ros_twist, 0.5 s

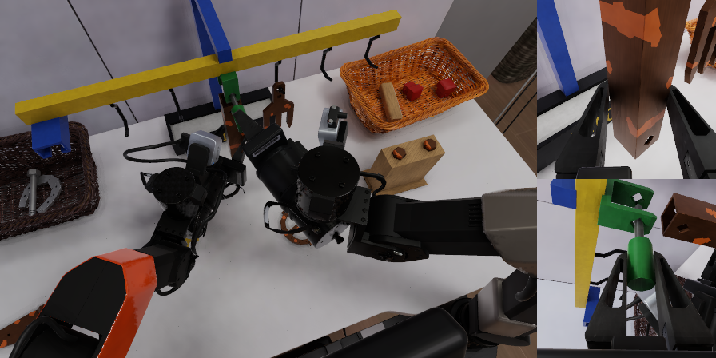R 369 -13 277, 97 24 -5, 1 -26 -97, 19. L 439 -13 150, 74 -67 -6, -67 -74 -1, 42. Camera 89 50 655, 43 -16 -89, -34 -94 0

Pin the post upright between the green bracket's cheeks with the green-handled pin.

right_twist: {linear: {x: -0.030, y: 0.001, z: -0.001}, angular: {x: 0.00, y: 0.00, z: 0.00}}
right_gripper: {position: 0.000}
left_twist: {linear: {x: 0.000, y: 0.000, z: 0.000}, angular: {x: 0.00, y: 0.00, z: 0.00}}
left_gripper: {position: 0.000}
